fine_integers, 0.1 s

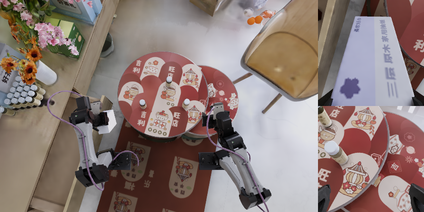R 240 -247 203, 70 12 -70, 16 -99 0, 88. L 200 341 187, 13 -13 -98, 14 -98 15, 55. Camera 6 31 1262, 25 0 -97, 0 -100 0
24014,-24681,20285,-28304,-2303,-11797,8813,20010,34053,18657,29868,2228,1811,5490

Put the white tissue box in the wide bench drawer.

24116,-24665,20162,-28333,-2456,-11775,8957,19277,38379,17734,30772,614,1181,1436
